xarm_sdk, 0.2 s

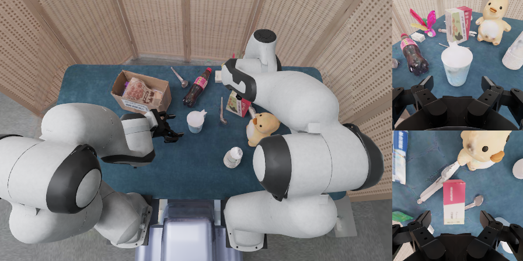R 502 -229 203, 0 -1 -100, -89 46 0, 85. L 357 57 131, 37 -72 -58, -89 -46 1, 85. Camera -15 -27 1081, 35 0 -94, 3 -100 1
right.set_servo_cartesian([502.1, -228.8, 203.3, -179.8, -0.3, -117.3])
right.set_gripper_position(848)
left.set_servo_cartesian([357.0, 57.0, 131.2, 179.1, -54.3, -61.8])
left.set_gripper_position(849)

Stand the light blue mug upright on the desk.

right.set_servo_cartesian([504.9, -231.2, 204.2, -179.9, -0.1, -117.2])
left.set_servo_cartesian([362.1, 50.7, 127.7, 180.2, -56.8, -61.2])
